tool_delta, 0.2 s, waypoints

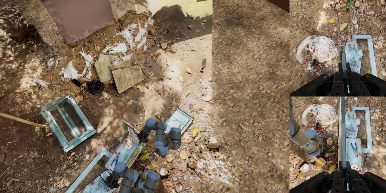R -42 1488 184, -32 83 -45, -82 -1 57, 8. L -297 1468 -189, -36 77 -52, -82 0 57, 7. Camera 2518, 0 91 41, 100 0 0

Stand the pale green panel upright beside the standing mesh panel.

R501505499500500500492 L502508501500501500493
